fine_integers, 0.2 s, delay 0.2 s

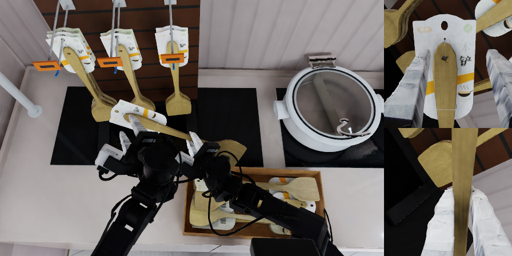R 386 178 284, 85 48 -24, 48 -49 72, 16. L 354 324 420, 83 53 -19, 48 -50 72, 49. Camera 72 161 1042, 42 2 -91, 3 -100 0
38587,17791,28352,18152,14568,17960,1642,35366,32422,42004,17626,14776,18877,4900

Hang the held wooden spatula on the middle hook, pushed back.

38667,17867,28720,18141,14402,18185,0,35780,32180,41559,17807,14677,18959,4954
